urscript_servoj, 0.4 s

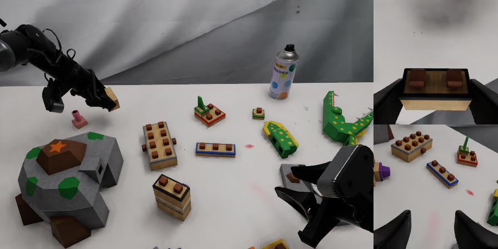R joints -3 82 -11 -55 -48 11, 270 -175 104, 67 57 -48, 70 -70 13, 43. L joints 1 142 -122 -30 59 -107, 563 224 82, 31 -41 -86, 85 52 6, 63. Camera 27 -15 471, 73 4 -68, 0 -100 -5
servoj([-0.0442, 1.4295, -0.1834, -0.9513, -0.8316, 0.1955]) # right
rq_move(144) # right
servoj([0.0088, 2.4741, -2.1343, -0.5202, 1.0375, -1.8730]) # left
rq_move(94) # left

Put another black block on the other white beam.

rq_move(142) # right
servoj([0.0938, 2.1905, -1.6836, -0.5221, 0.7031, -1.4903]) # left
rq_move(123) # left
